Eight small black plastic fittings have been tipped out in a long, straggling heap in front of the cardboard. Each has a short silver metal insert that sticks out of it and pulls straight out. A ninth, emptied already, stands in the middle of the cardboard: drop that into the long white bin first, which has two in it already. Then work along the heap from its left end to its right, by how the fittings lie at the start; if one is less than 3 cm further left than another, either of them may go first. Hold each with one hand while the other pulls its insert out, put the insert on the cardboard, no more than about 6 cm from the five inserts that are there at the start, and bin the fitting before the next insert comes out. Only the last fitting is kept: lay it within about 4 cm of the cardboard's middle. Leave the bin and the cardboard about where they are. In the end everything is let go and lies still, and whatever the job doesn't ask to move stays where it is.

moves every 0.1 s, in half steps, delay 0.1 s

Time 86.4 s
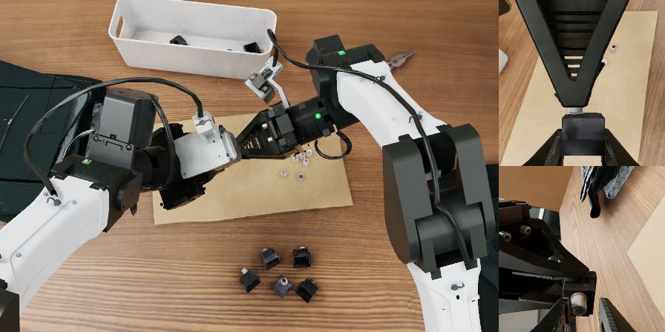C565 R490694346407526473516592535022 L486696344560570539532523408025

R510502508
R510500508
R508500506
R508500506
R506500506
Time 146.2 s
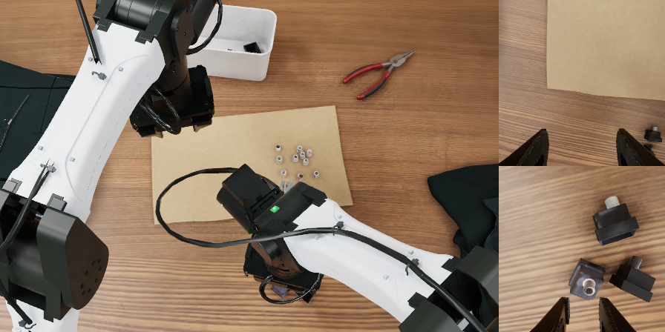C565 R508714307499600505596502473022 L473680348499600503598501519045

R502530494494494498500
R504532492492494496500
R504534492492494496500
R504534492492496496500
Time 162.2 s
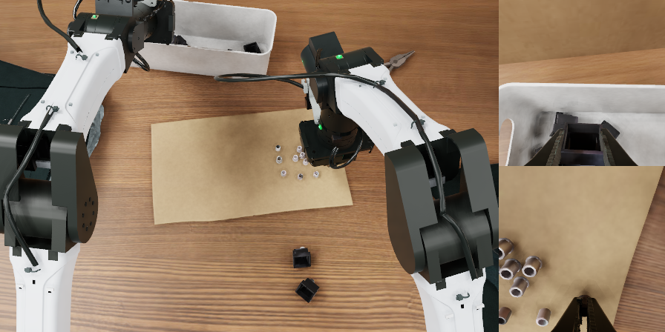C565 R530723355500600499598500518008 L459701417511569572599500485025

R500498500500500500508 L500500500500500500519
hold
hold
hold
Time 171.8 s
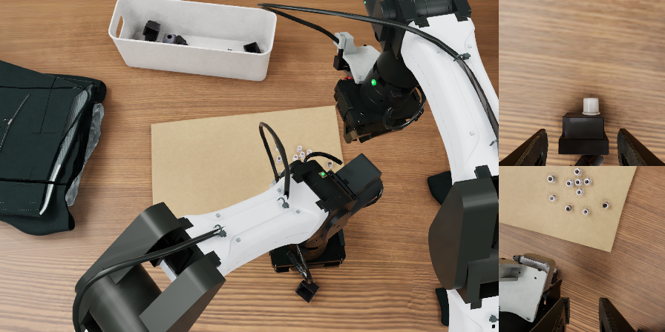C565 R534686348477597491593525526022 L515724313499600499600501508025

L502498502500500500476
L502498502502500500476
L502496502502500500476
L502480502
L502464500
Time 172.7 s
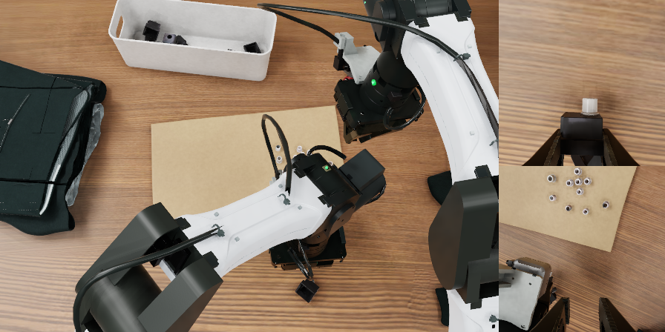C565 R534686347477597491593525526022 L515720313496600497600504507025

L495426520515518479490
L487424523519526475490
L473436525523532475490
L461448524525538477490
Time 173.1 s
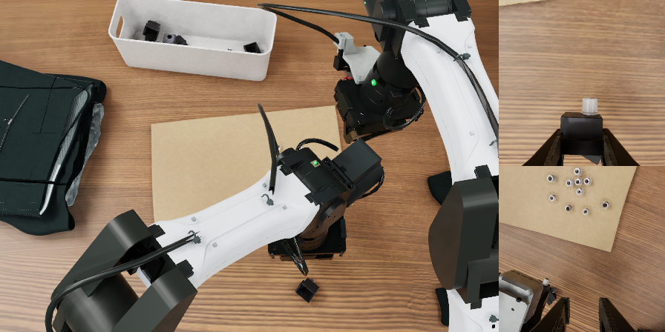C565 R534686347477597491593525526022 L516713316506600504600494498025

L457456522527542479490
L457458522527544481490
L459458522529544481490
L459462522531544483490
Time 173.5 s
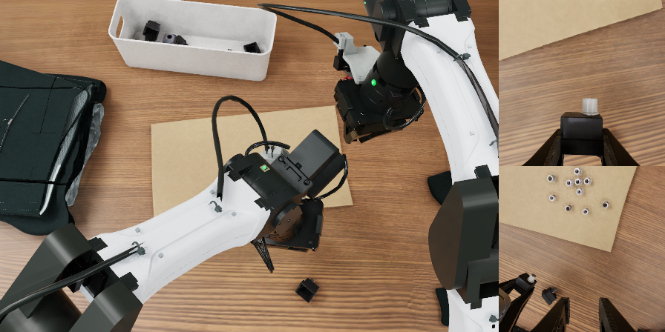C565 R534686347477597491593525526022 L510708322522596517595483475025

L459464520533544482490
L459466518535544484490
R484498503500498504500 L459468518535544486490
R468496503498496510500 L459470516537544486490
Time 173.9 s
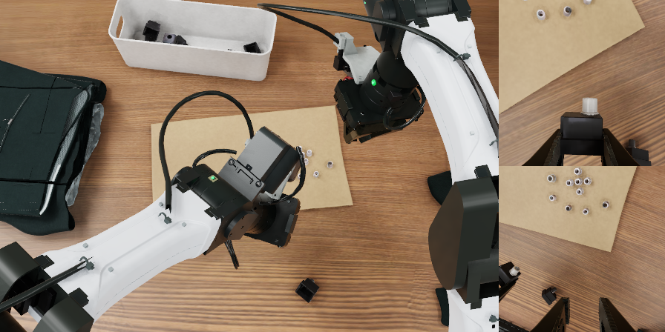C565 R534686347477597491593525526022 L505705327535589528586481453025

R446496508495492524500 L461472516539544488490
R425492514496486538500 L461472514539542488490
R411486520498484550500 L463472514542542490490
R407480518499482556500 L463474514542540490490
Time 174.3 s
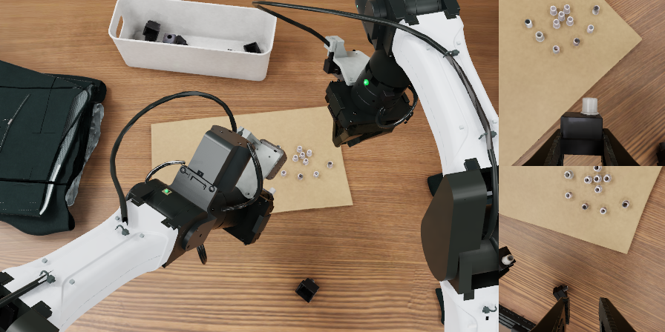C565 R528688347467593484589536527022 L500703332548579538575487435025

R403478517501480560500 L463476512544540492490
R401478515501480564500 L465476512544538492490
R398478511503482566500 L464476510546536494490
R400478511503484566500 L466474510548536494490
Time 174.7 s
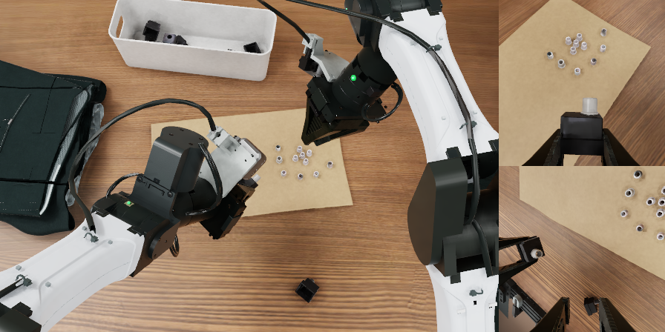C565 R516689348446581476575559531022 L494701338558567547563500422025

R400480509503484566500 L466476508548534494490
R404484508505486564500 L470478505544532494490
R426482511508490552500 L480484495530524497490
R436480505508494542500 L484492493520520499490
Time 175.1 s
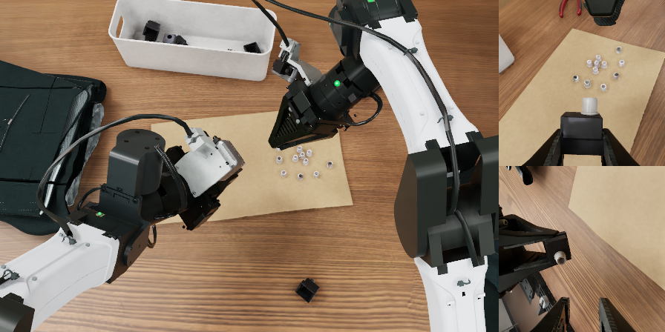C565 R506690348430566472557575533022 L489698342565554553554516417025

R446488501506496534500 L484496493516516499490
R450496494501496528500 L480498499514512497490
R454492494499496524500 L482504495510510498490
R466486498501498520500 L488508491504508498490
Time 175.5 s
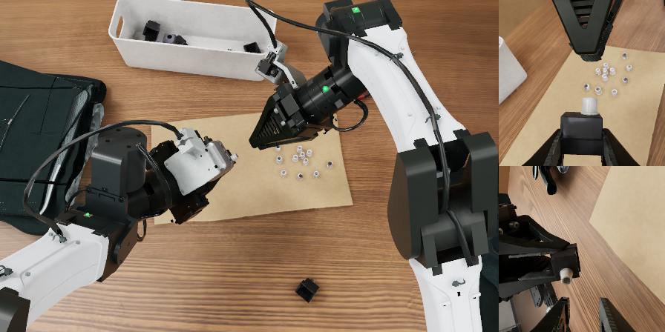C565 R499690348423557472547581536022 L487696344569548554549525416025

R470492499501498516500 L488506491502506500490
R474496497501498512500 L486504493
R472498497500500510500 L482502497
R470500495498500508500 L482502499
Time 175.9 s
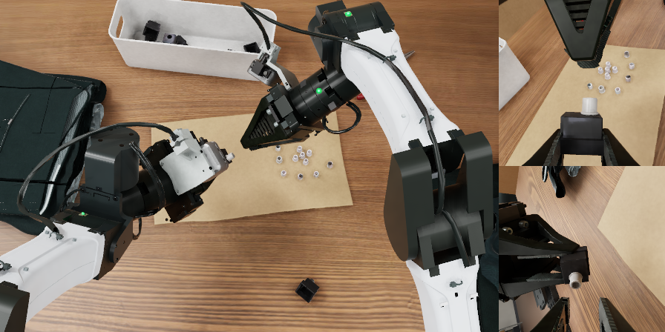C565 R496691348421554471543582538022 L486696345570547554547527416025

R472496493498500508500 L484500501
R476488497498500508500 L488496501
R482484497498502508500 L494492500
R486482501500502508500 L496490500504502496490
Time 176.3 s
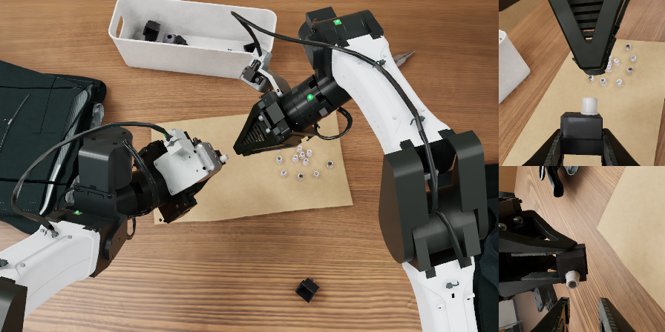C565 R494693347421554470543582537022 L484697345570548553547526415025

R488482501500502508500 L498490500
R488478501502500510500 L496490500
R488478501502500510500 L496492498
R488480501502500508500 L496492498
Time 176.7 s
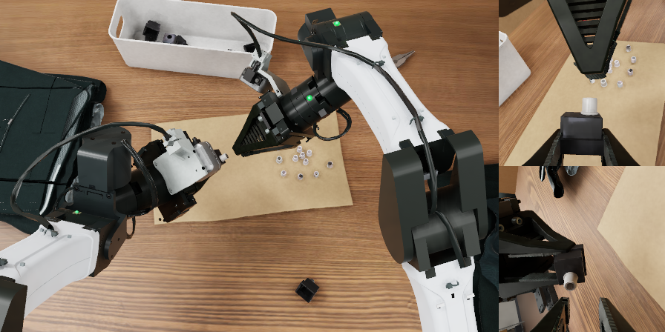C565 R493693347421553470542583536022 L484697345570547553547526415025

R492482500502500506500 L498494498
R494486500 L500496498
R498488502 L500496498
R500490502
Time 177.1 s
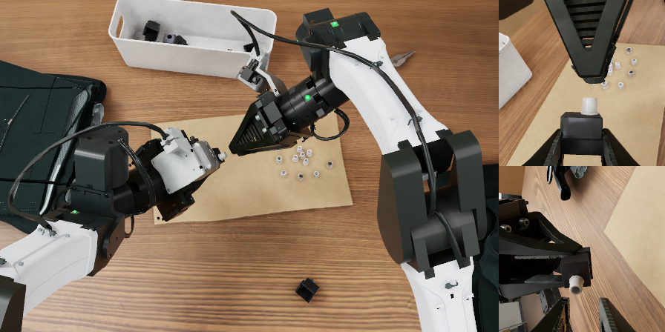C565 R492692347419551470540584536022 L484696345571546553546526415025

R500490502
R500490502
R500492502
R500496502
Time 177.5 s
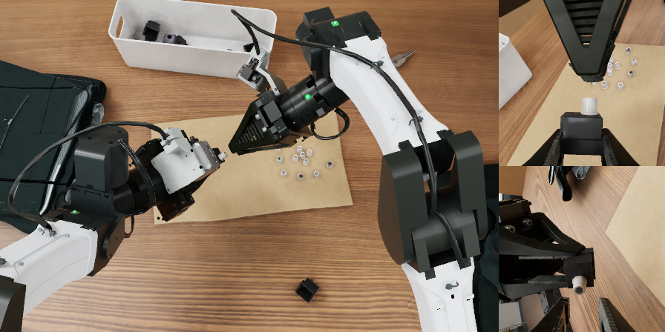C565 R492691347419551471540584536022 L484696345571546553546526415025

hold
hold
hold
hold
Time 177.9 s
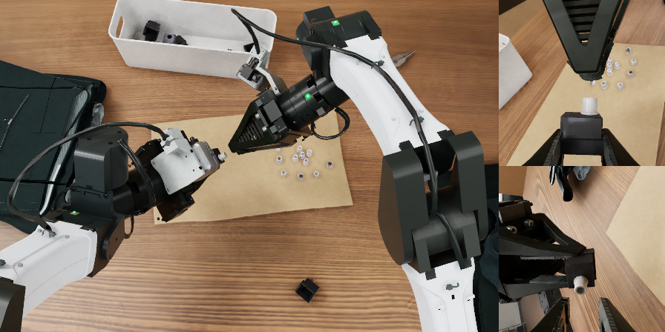C565 R492691347419551471540584536022 L484696345571546553546526415025

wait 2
R494500498
R488502497
R484504493
R487506489
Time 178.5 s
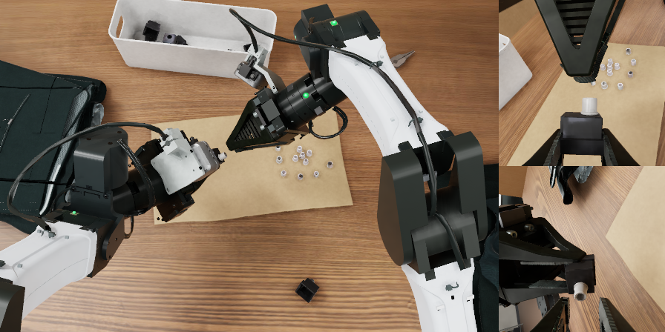C565 R490690348419551472539583539022 L484696345571546553546526415025

R489514484494500498500
R491520484492500496500
R491522484492500496500
R495518486492500496500
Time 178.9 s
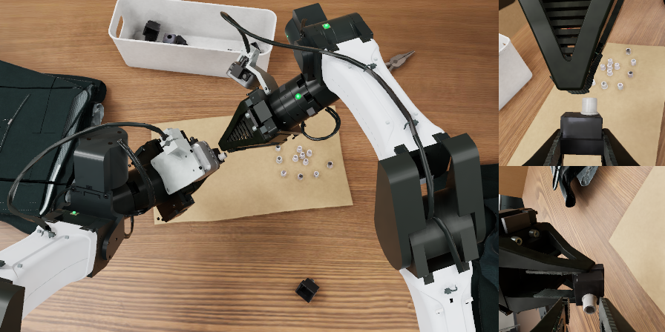C565 R488690347419551472539583540022 L484696345571546553546526415025

R499516488492502496500
R504514490494502498500
R506514490494502498500
R506512490494500498500
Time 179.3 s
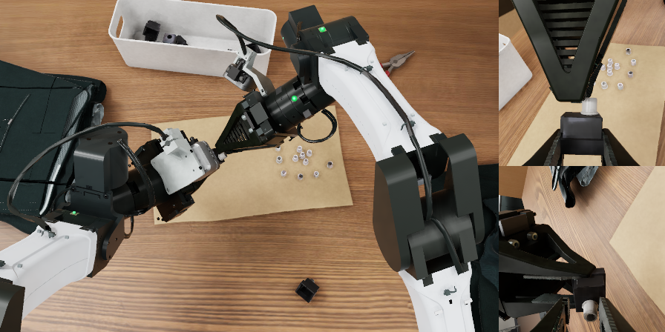C565 R487691347419551472539583539022 L484696345571546553546526415025

R504512490494500498500
R504512492494500498500
R504510494
R502504496
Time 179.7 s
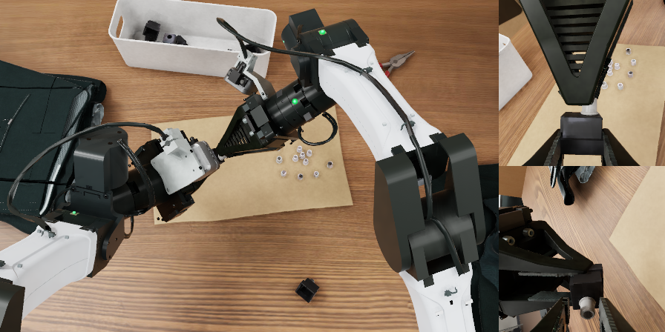C565 R488692346419551472540584538022 L484696345571546553546526415025

R502504498
R500504500
hold
hold
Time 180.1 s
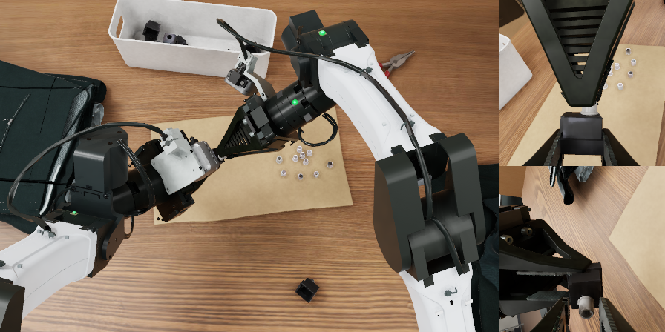C565 R488692346419551472540584538022 L484696345571546553546526415025

R500502500500500500477
R500502500500500500477
R500500500498500500493
R500500500500500500494
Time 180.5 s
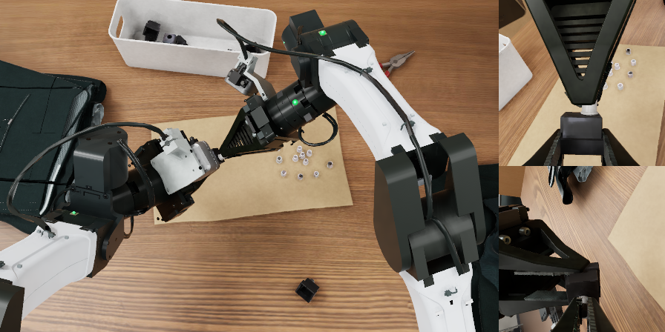C565 R488692346419552472540584538007 L484696345571546553546526415025

R500500500500500500494
R504498502
R508496504
R514492505
R518486509
R523482515 L487494513498496502490
R527480519506498504494 L475488523496492504490
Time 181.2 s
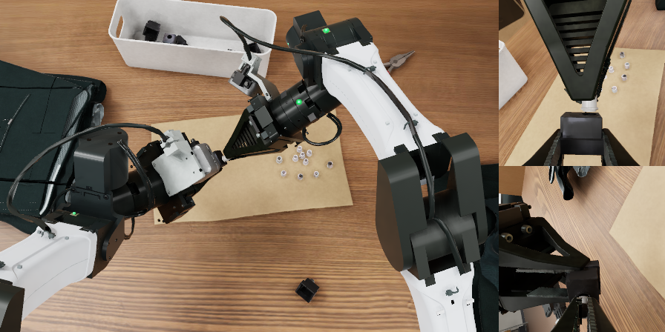C565 R491690344420551470541585534007 L483697344571547552546525415025

R537492528510498498494 L472474545494488502490
R550508534510500492494 L475450571498488500490
R560528539511504475493 L474446587494480498490
R566540539510506461493 L474462589488474499490
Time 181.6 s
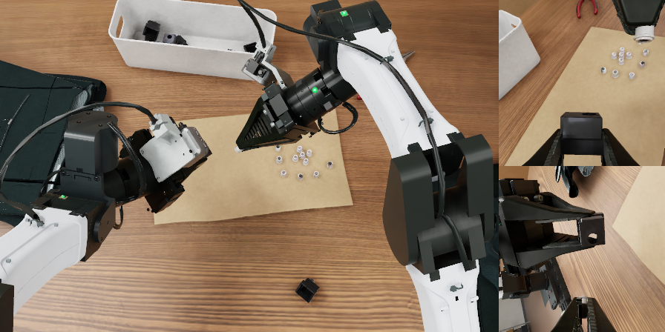C565 R495686346420552471542584534007 L478694350566552554552521417025

R570544539510508449494 L474482589478464497490
R572548541507510444494 L472488589474458497490
R576554543505514440494 L468486594476452497490
R580558542505516438494 L466486596480450495490
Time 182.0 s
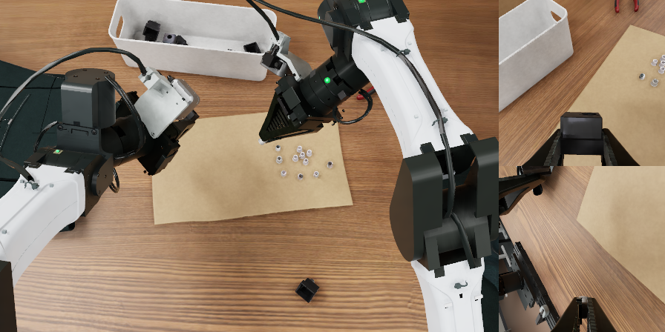C565 R505689351433571477561570537007 L473690363553560559567513427025

R582562540505518436494 L466490596482446495490
R582562540505520436494 L466496594482446493490
R582564542507522436493 L468498594484444493490
R580566542509522438493 L468498596486444493490
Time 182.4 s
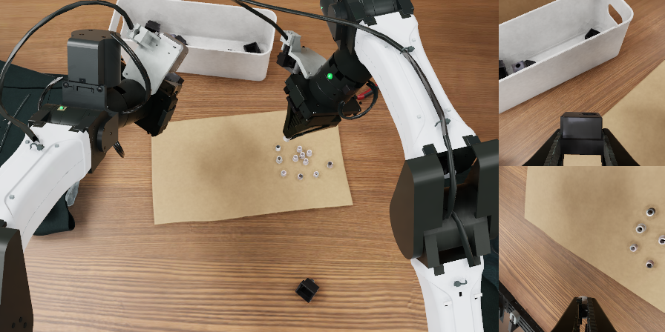C565 R513694354451585482579552533007 L468689375539565565582507444025

R576570543513524437493 L470500593490444490490
R574574537511524437493 L472502593494444490490
R571578523509524438493 L474506591496450490490
R561572521511522439494 L472510589498456492490
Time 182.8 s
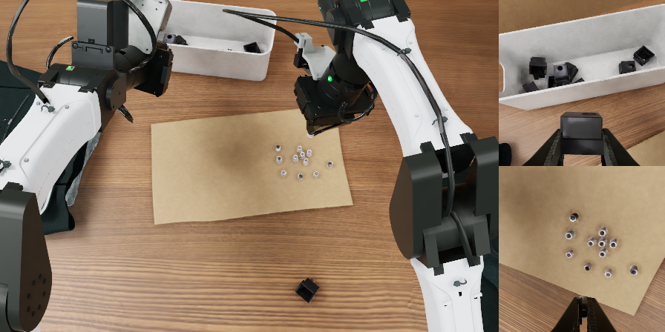C565 R522703360474596492592528526007 L462688389521568570595503468025

R549570512510518449493 L474514589500466492490
R541564512510516459493 L476518587500474494490
R534562508507512470493 L474524587500482494490
R528554507505508478493 L472528581500488496490
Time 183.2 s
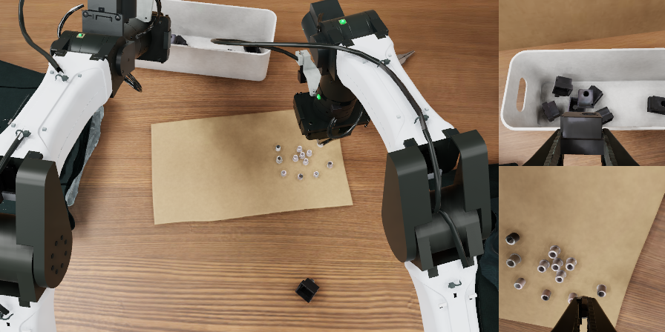C565 R527715361493600497598507520007 L458690404510568572599501485025

R522540505503504484493 L479526559500494496490
R516536501501502488493 L488530547
R514532501501502488493 L494530540
R514530501499502488493 L496530540
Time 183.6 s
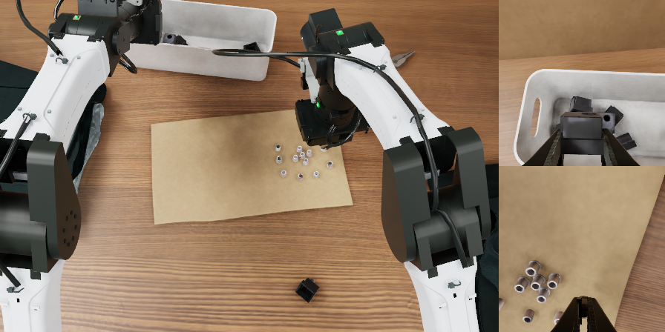C565 R528719361495600498598505519007 L454692412508568573599501489025

R512528501500502490493 L498536534
R512528503502500490493 L499530528
R512528501500500490493 L503528522
R512526499498500490493 L505528518
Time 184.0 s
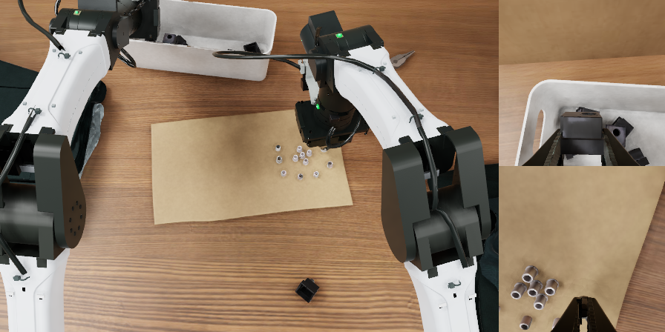C565 R528720361496600499598505518007 L453695415507568573600501490025

R512522499500500490493 L505530516
R512522501500500490493 L505534518
R512522499500500490493 L503534520
R510520500500500490493 L505528518
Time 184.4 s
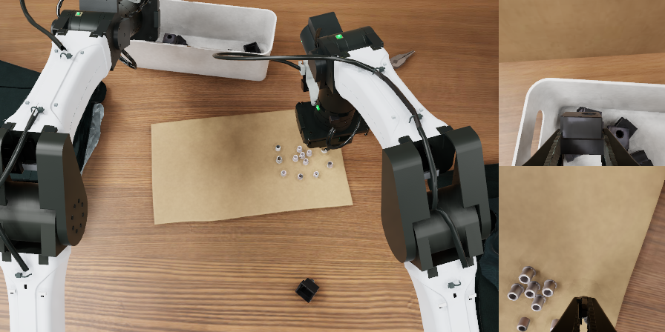C565 R528720362497600499598504518007 L452698416506569572600501490025

R508518498498502492493 L507520516
R506516498 L507512516
R504508500 L509512514
L509512514
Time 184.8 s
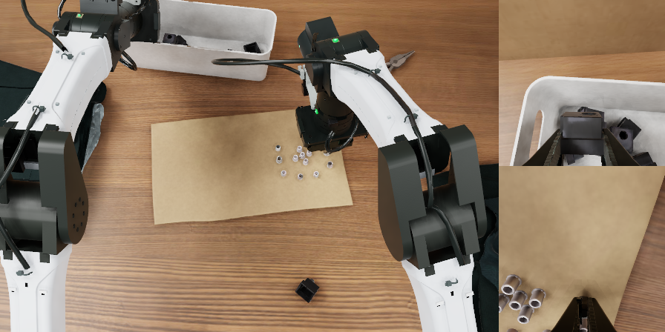C565 R530723361501600498598500518007 L452699416506569572600501491025

R500496502 L509514514
R498496502 L506514510
L506510506
L504500504
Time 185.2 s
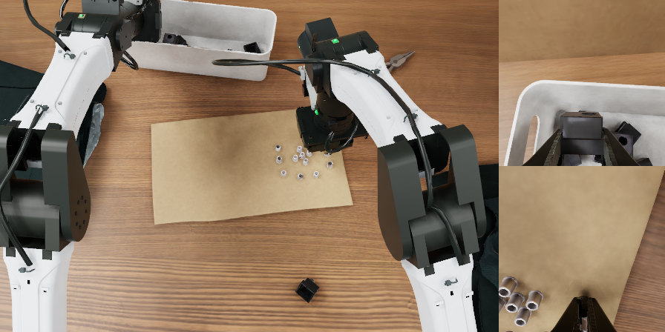C565 R530723361501600498598500518007 L453701417508569572599500489025

R498496502 L502494502
L502494502
R498496502
hold
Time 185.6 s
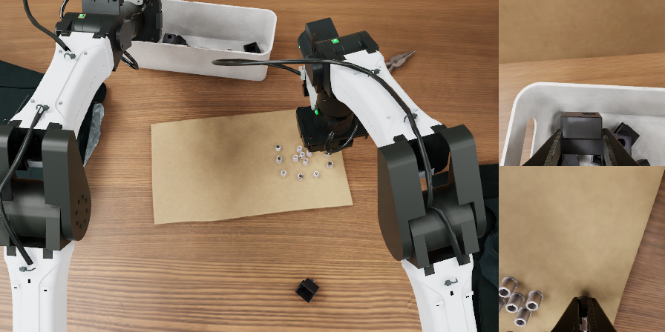C565 R530723361501600498598500518007 L453701418509568572599499488025

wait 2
R498496502
R498498502502498502514 L500500498500500500520
R498498502502498502511 L500500498500500500520
R500498502500498502508 L500500498500500500517
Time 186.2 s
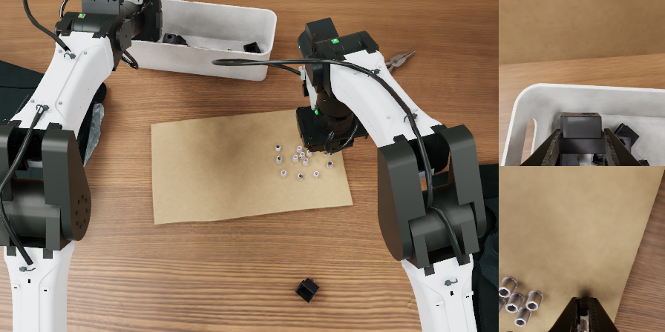C565 R530723361501600498598500518013 L453701418509568573599499488035

R500498502
R500498502
hold
L498484498
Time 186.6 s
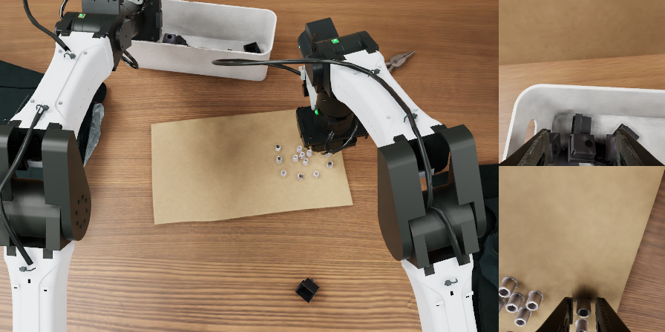C565 R530723361501600498598500518018 L453700418509568573599499488044

L500466498
R500482502 L509448482
R498466502 L519428469
R498442504 L531428444504500502500
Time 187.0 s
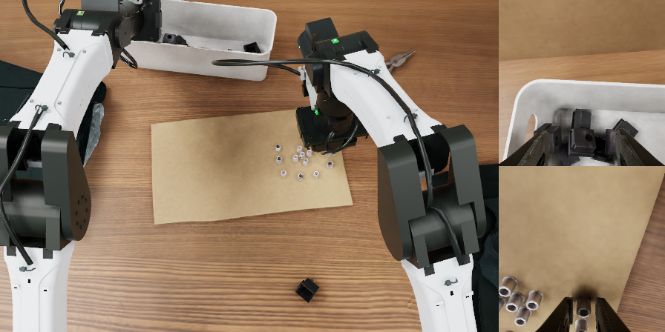C565 R530723361501600497598500518018 L453700416509570571599499488044

R498424506 L541422430
R500416500506500510505 L553428423504502502500
R502410496509498518505 L554444419500500504500
R507406486509496532500 L546460420498500504500
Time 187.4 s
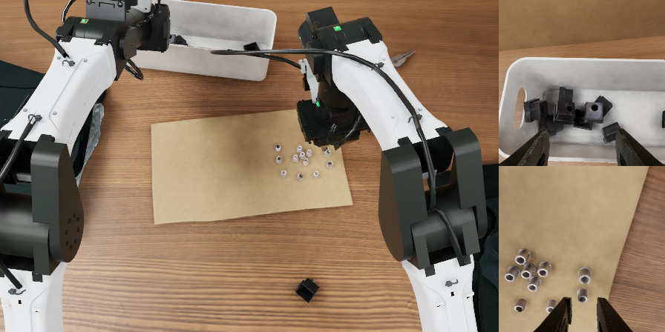C565 R529716360500600495598501519021 L459694406510571570599500485044

R517406473508494542500 L540468418496500506500
R520418457504490550500 L540468418494500508500
R514430453504488554500 L540466418492502510500
R508436448505484558500 L540468416490502510500
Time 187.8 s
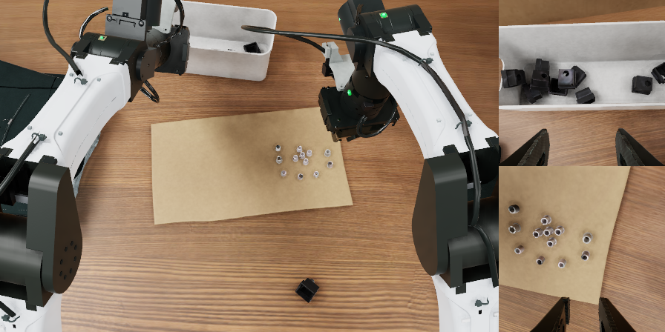C565 R534702356478597498595522521022 L468692392510575565598503481044

R503434446507484560500 L538472416491504512500
R503434446511484562500 L538476416489506513500
R503432446513484561500 L538480414485508515500
R503432446513484561500 L538480414485510515500
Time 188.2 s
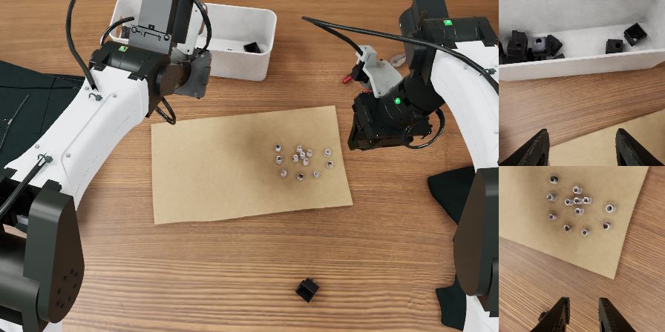C565 R537695349455589498586544525022 L474691381509581558597507475044

R503432444513486561500 L538480416485512515500
R505434442515486559500 L536478418483512515500
R505434444517488557500 L536478418483514515500
R504438450518490547500 L541472426485516513500
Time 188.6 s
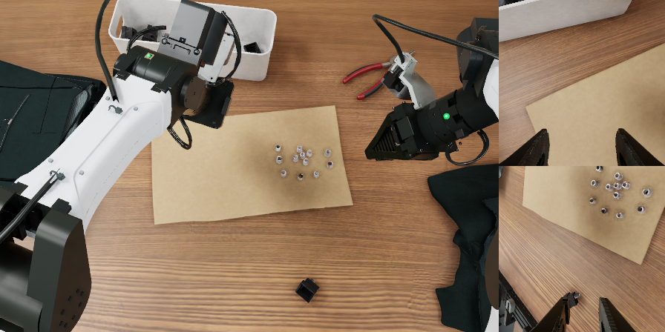C565 R541687340430571498567567530022 L481694364505591541593510464044

R502444458518492537500 L545462434488518511500
R497458472515494523500 L547460436490520508500
R493470484513496515500 L549466434488520509500
R493480488506498510500 L549472432486520507500
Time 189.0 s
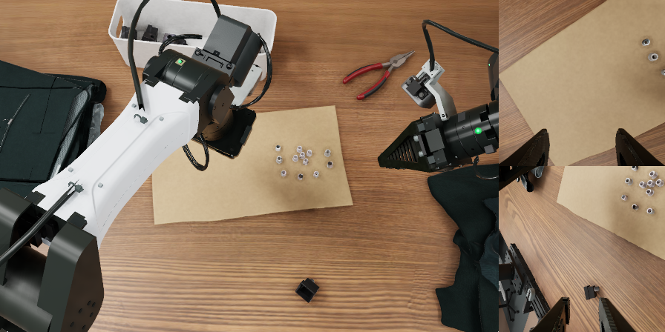C565 R542682336421562500557573537022 L487693351502596528588512454044

R495484486502500508500 L551476432484522505500
R495486488502502506500 L551486430484520505500
R495486488500502506500 L553494427482520503500
R498488492 L555502425482518503500
